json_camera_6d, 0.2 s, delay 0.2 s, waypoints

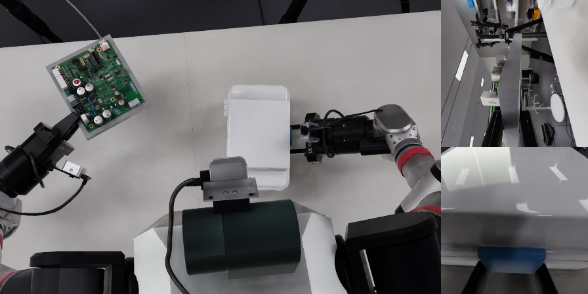R 176 -17 1170, -88 7 47, 0 -99 15, 48. L -320 -60 1021, 70 -70 12, -1 16 99, 16. Camera 1212, 0 -15 -99
{"right": {"position": [0.176, -0.017, 1.170], "rotation": [-0.471, -0.135, -0.872, 0.004, -0.989, 0.151], "gripper": 0.048}, "left": {"position": [-0.320, -0.060, 1.021], "rotation": [0.713, 0.694, -0.105, -0.007, 0.156, 0.988], "gripper": 0.016}}

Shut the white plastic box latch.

{"right": {"position": [0.177, -0.020, 1.172], "rotation": [-0.480, -0.133, -0.867, 0.011, -0.989, 0.146], "gripper": 0.061}, "left": {"position": [-0.321, -0.061, 1.021], "rotation": [0.705, 0.700, -0.114, 0.000, 0.160, 0.987], "gripper": 0.000}}
